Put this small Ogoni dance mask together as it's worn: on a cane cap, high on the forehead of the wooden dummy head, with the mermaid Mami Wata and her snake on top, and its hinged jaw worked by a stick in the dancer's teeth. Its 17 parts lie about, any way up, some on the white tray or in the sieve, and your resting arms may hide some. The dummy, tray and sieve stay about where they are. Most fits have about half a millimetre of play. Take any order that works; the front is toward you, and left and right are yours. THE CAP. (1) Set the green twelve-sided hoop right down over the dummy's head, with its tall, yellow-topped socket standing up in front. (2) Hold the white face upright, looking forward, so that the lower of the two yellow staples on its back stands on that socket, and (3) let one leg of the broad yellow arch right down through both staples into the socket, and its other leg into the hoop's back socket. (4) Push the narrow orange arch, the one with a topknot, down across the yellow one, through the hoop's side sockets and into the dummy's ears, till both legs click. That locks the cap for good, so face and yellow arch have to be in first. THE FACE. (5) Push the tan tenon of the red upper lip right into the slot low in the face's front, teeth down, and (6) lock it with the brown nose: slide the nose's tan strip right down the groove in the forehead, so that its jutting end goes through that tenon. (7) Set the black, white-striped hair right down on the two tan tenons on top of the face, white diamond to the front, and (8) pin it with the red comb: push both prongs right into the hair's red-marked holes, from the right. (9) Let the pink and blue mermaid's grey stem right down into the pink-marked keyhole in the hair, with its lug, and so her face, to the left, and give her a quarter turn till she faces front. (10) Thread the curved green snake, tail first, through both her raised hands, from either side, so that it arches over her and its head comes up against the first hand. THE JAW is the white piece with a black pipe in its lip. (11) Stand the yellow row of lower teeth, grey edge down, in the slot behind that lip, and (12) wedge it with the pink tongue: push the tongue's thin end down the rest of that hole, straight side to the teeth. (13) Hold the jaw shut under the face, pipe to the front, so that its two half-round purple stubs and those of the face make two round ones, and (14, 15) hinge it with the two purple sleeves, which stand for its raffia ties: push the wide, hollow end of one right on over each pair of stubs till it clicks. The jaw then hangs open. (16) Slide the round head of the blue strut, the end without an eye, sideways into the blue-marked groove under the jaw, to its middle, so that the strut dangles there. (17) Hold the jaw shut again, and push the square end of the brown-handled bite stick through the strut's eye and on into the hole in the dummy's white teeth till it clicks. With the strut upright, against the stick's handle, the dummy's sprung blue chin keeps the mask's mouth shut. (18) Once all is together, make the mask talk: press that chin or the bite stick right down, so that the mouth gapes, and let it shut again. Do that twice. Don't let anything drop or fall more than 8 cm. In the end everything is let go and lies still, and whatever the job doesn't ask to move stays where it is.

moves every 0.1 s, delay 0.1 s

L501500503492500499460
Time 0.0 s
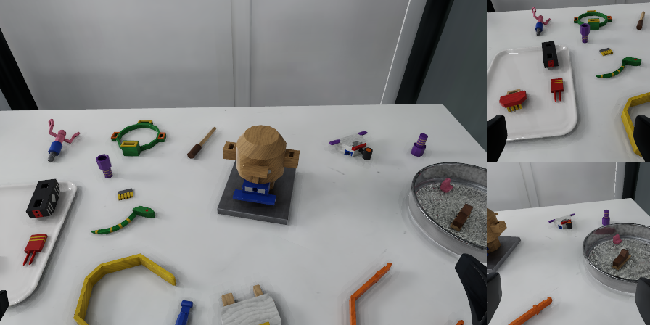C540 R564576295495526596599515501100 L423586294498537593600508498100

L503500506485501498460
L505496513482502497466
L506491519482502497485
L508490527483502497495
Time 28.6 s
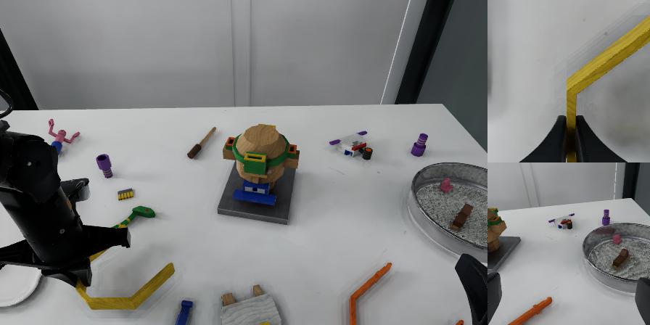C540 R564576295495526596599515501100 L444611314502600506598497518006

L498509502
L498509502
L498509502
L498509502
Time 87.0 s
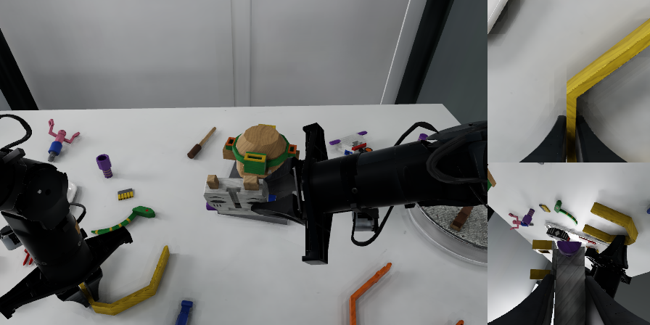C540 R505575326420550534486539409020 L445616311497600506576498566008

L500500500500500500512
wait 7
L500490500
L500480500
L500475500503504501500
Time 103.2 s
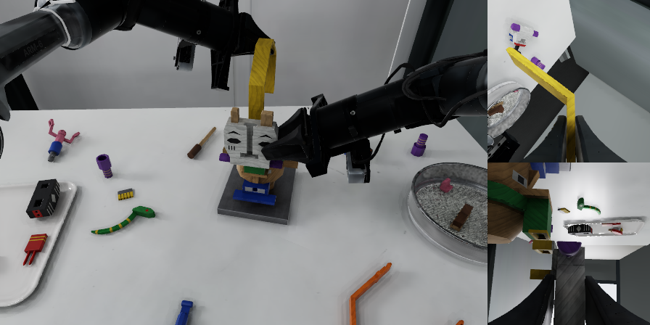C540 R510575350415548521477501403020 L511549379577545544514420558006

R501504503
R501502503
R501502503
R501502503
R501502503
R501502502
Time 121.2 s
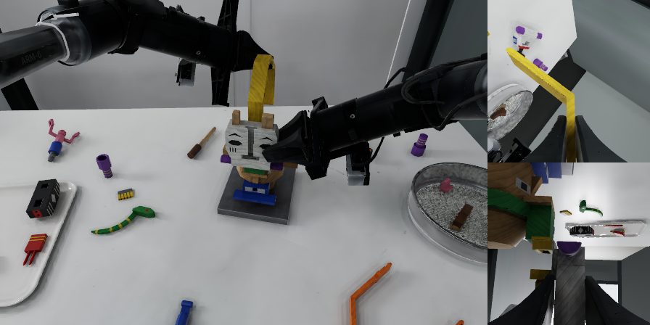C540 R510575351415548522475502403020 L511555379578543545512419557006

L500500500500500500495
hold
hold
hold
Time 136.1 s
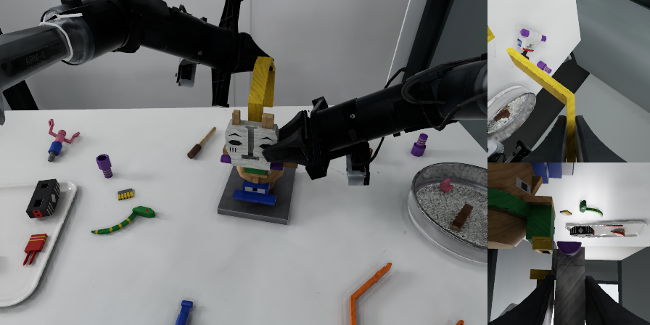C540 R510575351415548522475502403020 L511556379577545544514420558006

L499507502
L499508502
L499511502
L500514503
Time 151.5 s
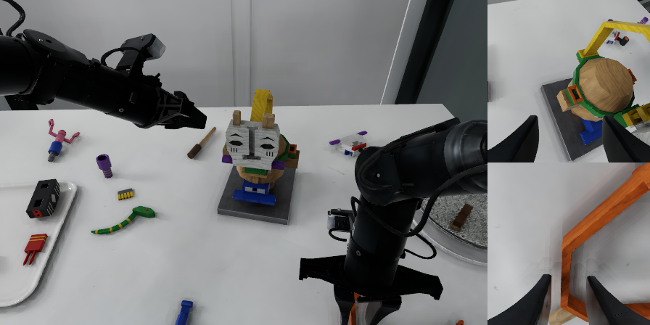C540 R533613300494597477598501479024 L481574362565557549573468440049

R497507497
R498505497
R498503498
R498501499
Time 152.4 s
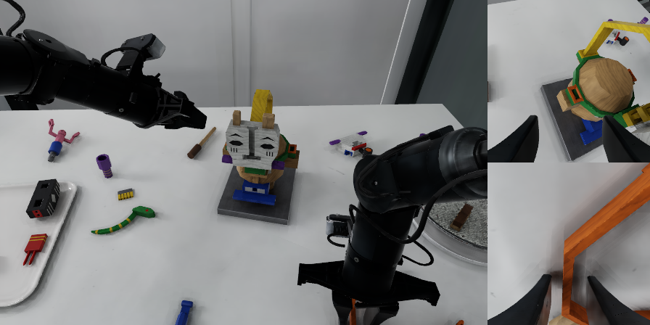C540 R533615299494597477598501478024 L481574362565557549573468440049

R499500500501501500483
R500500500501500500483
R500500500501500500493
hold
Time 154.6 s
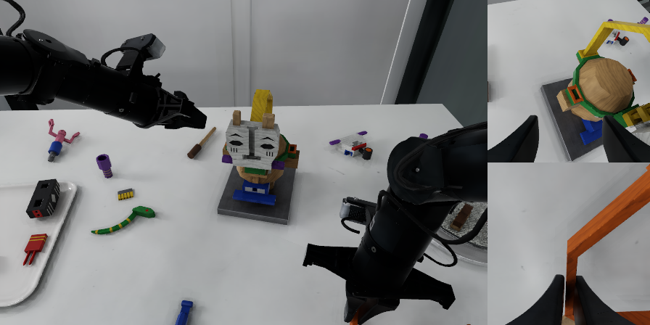C540 R530604300477597490592518465006 L481574362565557549573468440049

R493476518510519514495
R492477521509519514495
R491477524509519514495
R491477528509518514495 L501495490498495498480
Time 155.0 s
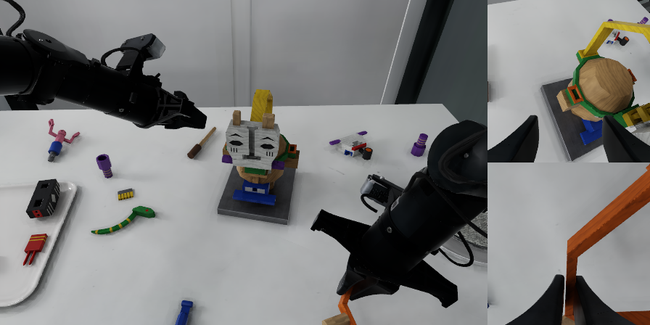C540 R529597306465594504581533452006 L481574362565557549573468440049

R490477530510518515495 L502490479495490496480
R490478529509516514495 L507489467493487494490
R491479528509514512495 L511492462493487494500
R492480526508512511495 L512495461494488495500
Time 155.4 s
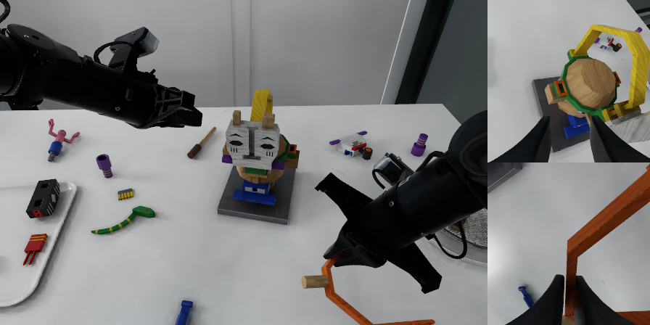C540 R526590315453586521563550440006 L483569354563556553577460451030

R492479527509511510495 L514498462494489495500
R491478528509510510495 L516500462495489494500
R490477529510510510495 L517501462495489493500
R493481523508508507495 L512503473497492495500
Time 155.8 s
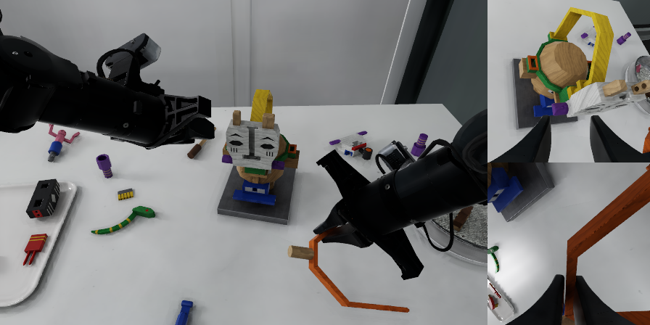C540 R524586321448580531552558437006 L488566342561555556579452461030

R492481523508508507495 L513505475497491494500
R491480525508509508495 L517506473498490492500
R490479526508510509495 L519507471498489491500
R490479527508513510495 L521509472498488489500
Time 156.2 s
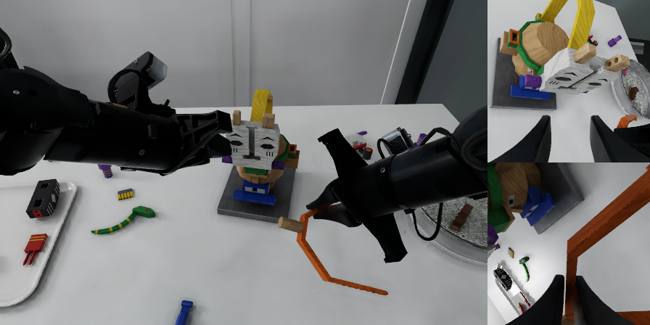C540 R522581329446572544538568437006 L495567331560552561577443472030

R491482524507513510495 L520510477498487488500
R493485521506512509495 L516509482498488489500
R496490515504507506495 L512509488499488489500
R498494509502504503495 L510509491500488490500
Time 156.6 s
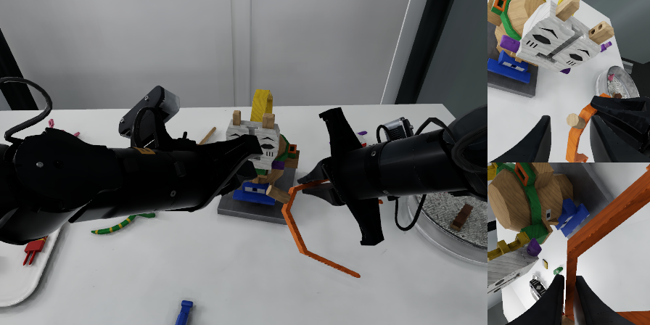C540 R520576335446564555523574437006 L502569324558546567572432484030

R498497505 L510510493501490491500
R499498503 L507510496501493495500
R499498503 L505511498500492494500
R499498503 L505510498501492494500
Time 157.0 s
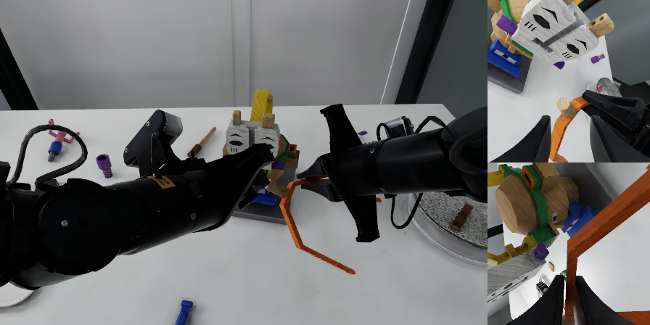C540 R520576335446563556522574437006 L505570322556541572566425491030

R499498503 L505511498501491492500
R499497503 L503510499501492494500
R499497502 L502510500502490491500
R499498501 L502509501503488488500
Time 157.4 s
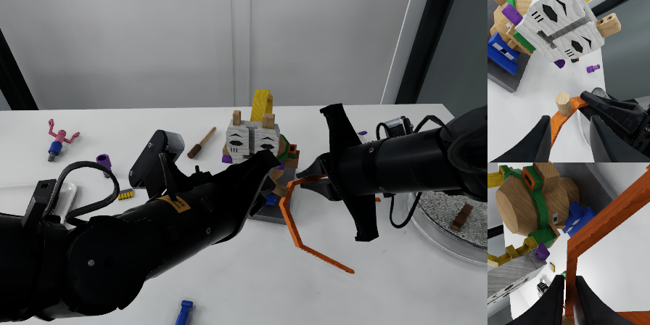C540 R520576336446563556521575437006 L506571322552536577559419497030

L501508501503491491500
L500506501503495496500
L500504500
L500504499502501502500
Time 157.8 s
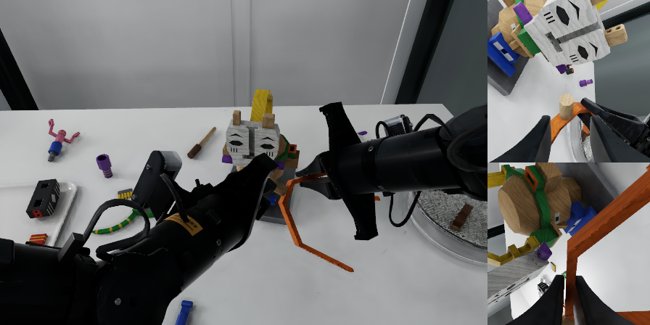C540 R520576336446563557521575437006 L507572322547530583550414502030

L500504499
L500505499
L500504499
L499503499
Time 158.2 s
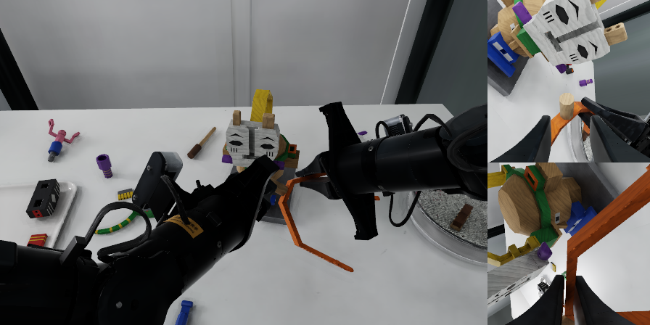C540 R520576336446563557521575437006 L507573322548529583552414501030

hold
hold
hold
hold
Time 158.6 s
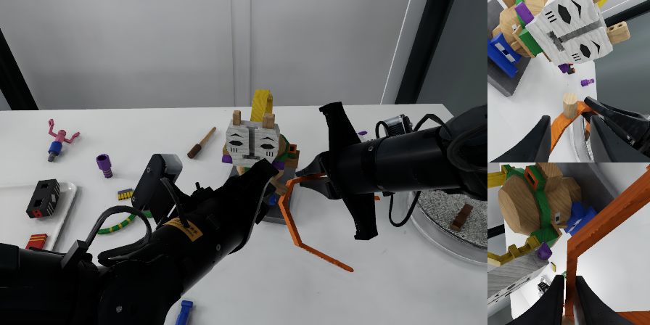C540 R520576336446563557521575437006 L506573322548529583552415500030

L505503507501500499500
L510505513501501499500
L511504515
L510500515
L509499513
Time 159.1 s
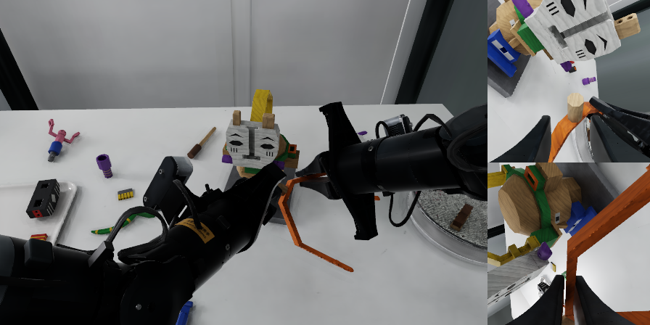C540 R520576336446563557521575437006 L509576324549529582552415499030

L507499512
L506499511
L506499511
L506500509
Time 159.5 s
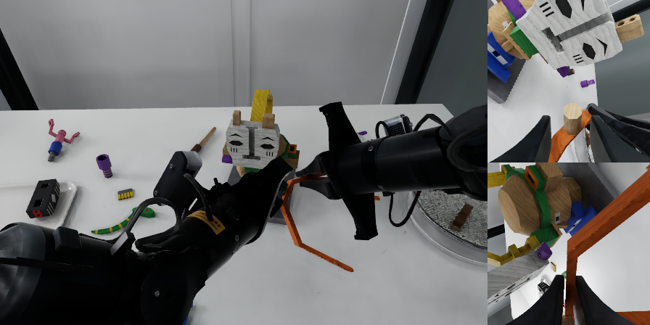C540 R520576336446563557521575437006 L511577328549528583552415498030

L505500508
L505500507
L504499506
L503498504
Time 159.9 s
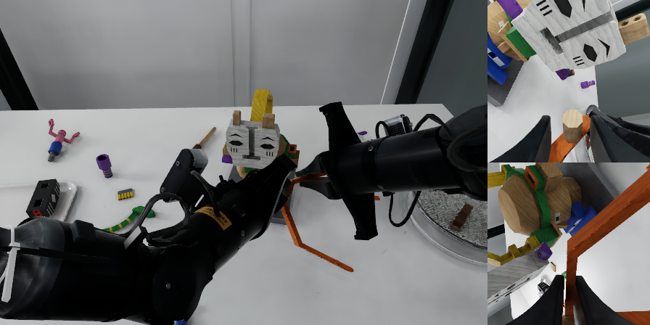C540 R520576336446563557521575437006 L512578329549528583552415498030

L501498503
L501498503
L501498503
L501498503
L501499502
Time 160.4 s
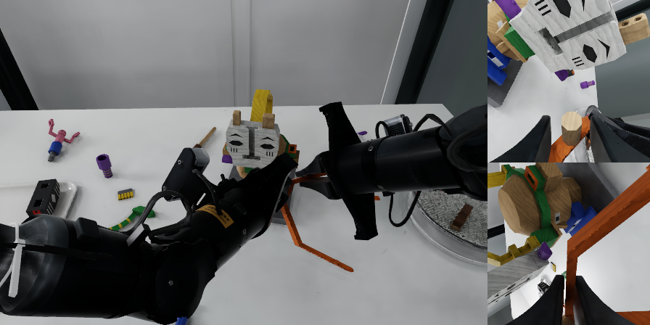C540 R520576336446563557521575437006 L513577330549528583552414499030

hold
L500499501500500499470
L500500500500500499470
L500500500500500499485
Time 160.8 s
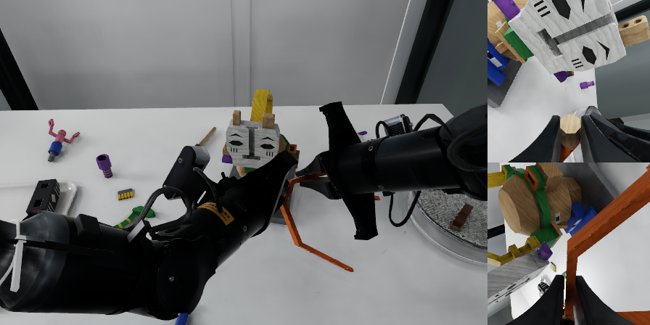C540 R520576336446563557521575437006 L513577331549528582551414499014

L500499500500500499487
L500499500500500500487
L500499500500500500487
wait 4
R500500499500500500517
R500501499500500500517
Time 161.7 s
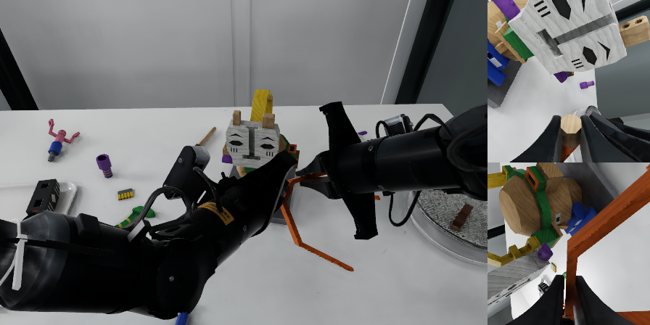C540 R520576336447563557521575437008 L513577331549528582551414499014

R505495494500500500512
R510488489
R514484485503499498500
R516485483505499494500
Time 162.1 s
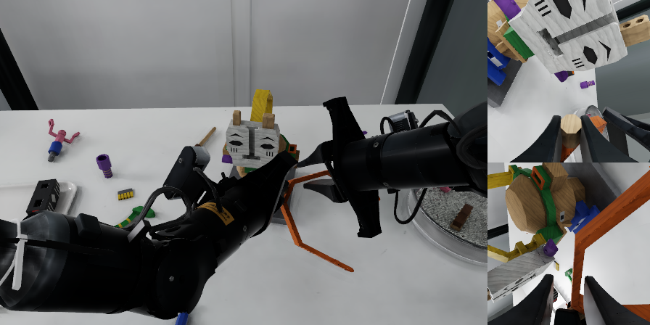C540 R521572334446561558521576439021 L513578331549529582551414499014

R516489486510499490500
R516490489514499487500
R515491494517499485500
R514491497518499485500
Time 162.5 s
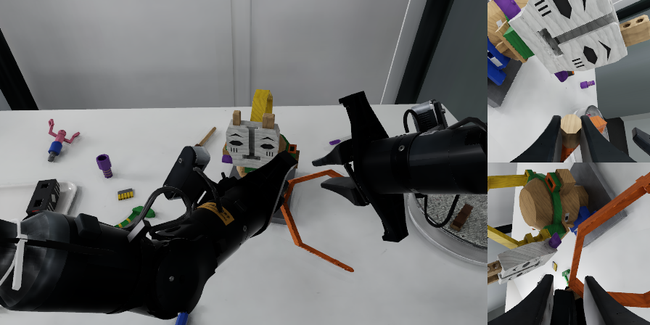C540 R525568330451559564531580450021 L513578331549529582551414499014

R514492501519499485500
R513493502520499485500
R512493505521498484500
R512493507521498484500
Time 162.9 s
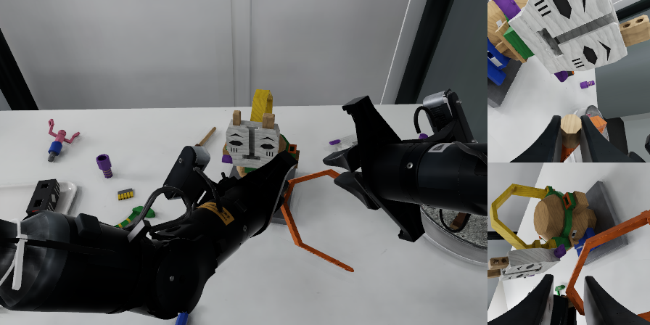C540 R527566329458553573543583464021 L513578331549529582551414499014

R511495510521497484529
R510496511521496484529
R508499513520495485516
R505502515518493485500
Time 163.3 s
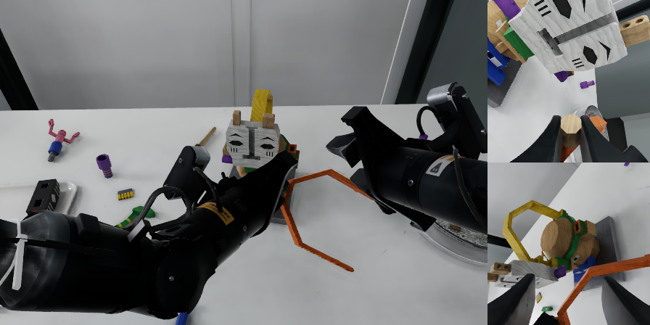C540 R530566331464543583559580484049 L513578331549529582551414499014

R505507518517492484500 L500501491499505505490
R504509520516491484500 L500502483497511511490
R501513521515489484500 L497499475496516515490
R499515520513487484500 L494498471495519517490
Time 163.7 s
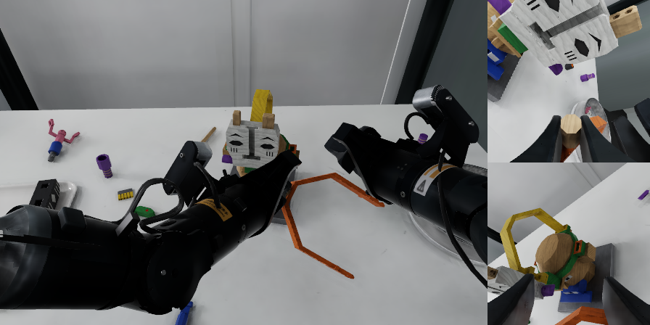C540 R531570337463533587574567506050 L513576327554534577557418496014

R497517518512485485500 L492489469497520515490
R495518515510483486500 L492482468498521514490
R495511510508487491500 L493487477499516510490
R494506506508487494500 L495482482501514507490
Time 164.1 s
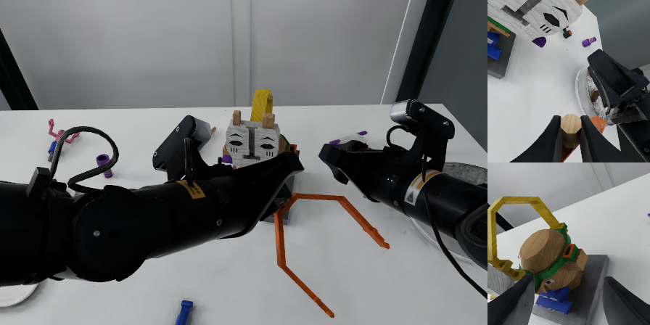C540 R531577342455532584581555522050 L512570318563543564565425486014

R494505505508486495500 L496473485503514504490
R494505505508486495500 L496468486505515504490
R494502502506490497500 L497464490507515504490
R496498500504494498500 L497462493508514504490
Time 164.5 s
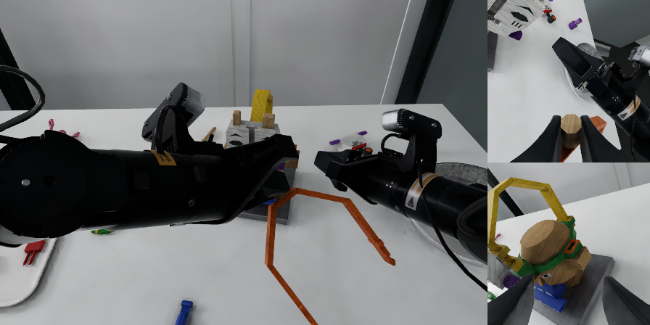C540 R530581343445530578580548537050 L511559313572544554564429472014

R498497500502497500500 L497460495509514504490
R499497501 L497459500510512503490
R499497500 L497460504512511504490
R499497500 L498460507513511504490
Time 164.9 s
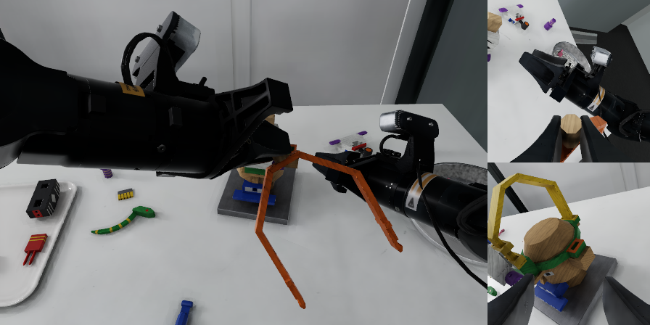C540 R530581343444529578579547539050 L510546312578540548561433458014

R499498500 L498474505509507503490
L498476509509506503490
L499474514510506503490
L500467519512506504490
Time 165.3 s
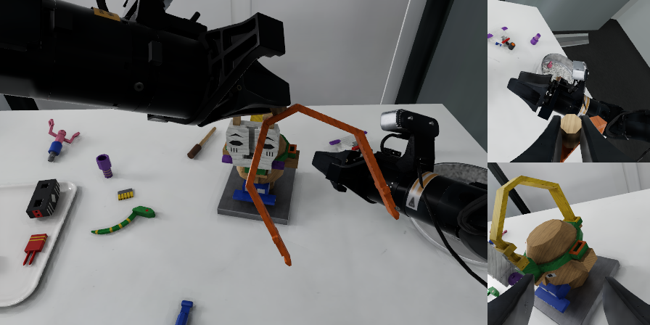C540 R530580343444528578579547540050 L509535315581536546558441444014

L501468524513506505490
L501472527513505505490
L500477529514504506490
L501481533514503507490
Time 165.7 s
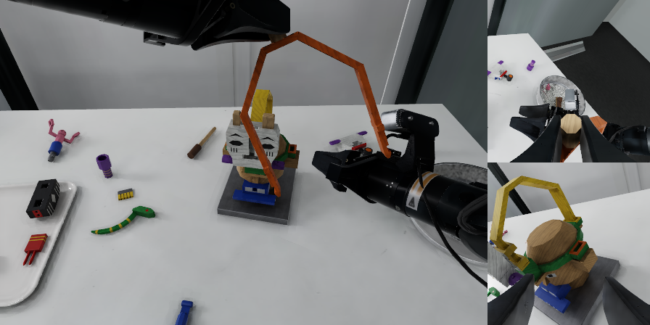C540 R530580343444528578578547540050 L509521322583531547556452432014

L501483536514503507490
L501486536513503507490
L501492540513502508490
L501496542513501509490
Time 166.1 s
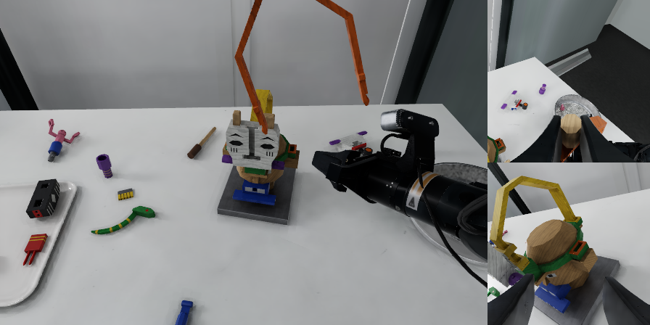C540 R530580343444528578578547540050 L509514334583527549556468423014

L501499542513501509490
L501508543512501510490
L501516543511501510490
L501521544510501511490
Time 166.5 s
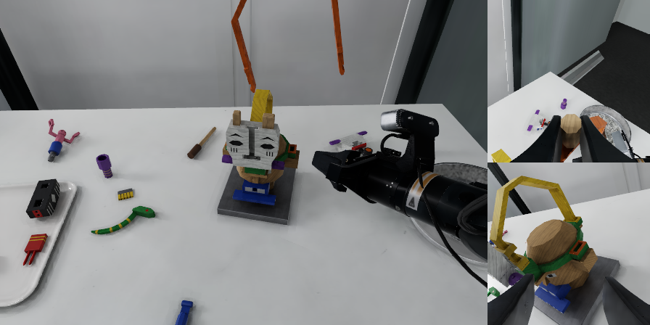C540 R530580343444528578578547540050 L510512349581526552556487418014

L502530540507501511490
L502536535504502511490
L502541531502502512490
L502545525500502511490
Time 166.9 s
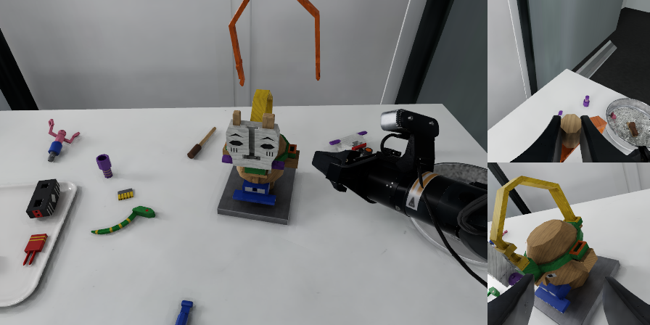C540 R530580343444528578578547540050 L510522360579532552555499417014

L501547520498502511490
L501545517497502510490
L500535512497502507490
L499531508498501504490
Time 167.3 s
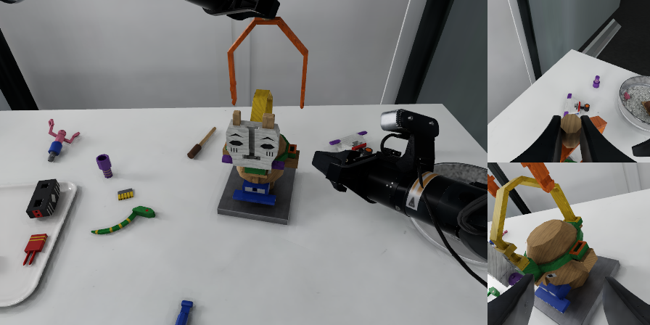C540 R530580343444528578578547540050 L511535365577541549553503415014

L499527505
L500526504499500501490
L500519504
L499514503
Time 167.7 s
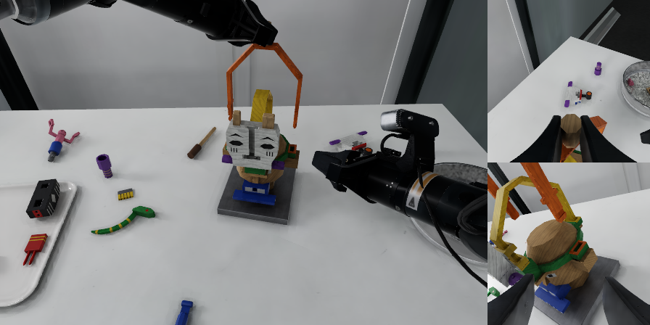C540 R530580343444528578578547540050 L511542366577543548551505414014

L499513503
L499513503
L499511503
L499510502
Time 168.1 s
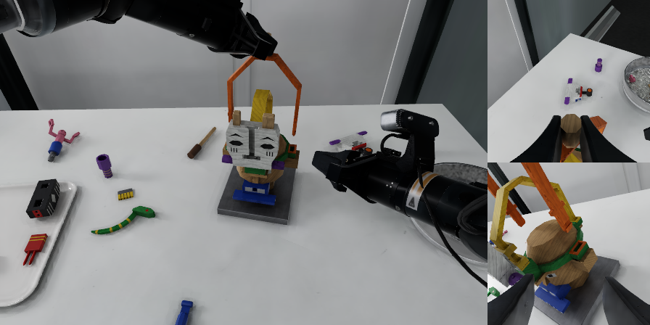C540 R530580343444528578578547540050 L511546366577543548551505414014

L499511502
L499509502
L499505502
L499503502
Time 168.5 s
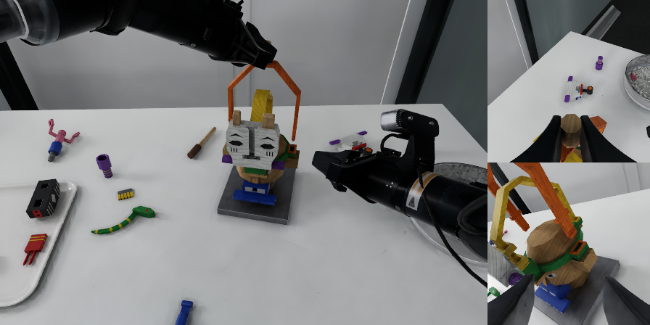C540 R530580343444528578578547540050 L511548366577543548551505414014

L499503501
L498503501
L498503501
L499502501
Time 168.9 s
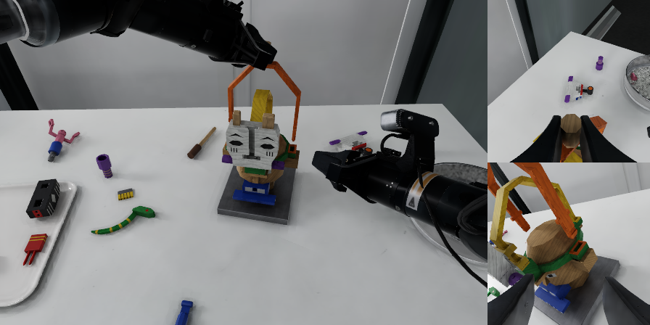C540 R530580343444528578578547540050 L511549366577543548551504414014

hold
hold
hold
hold
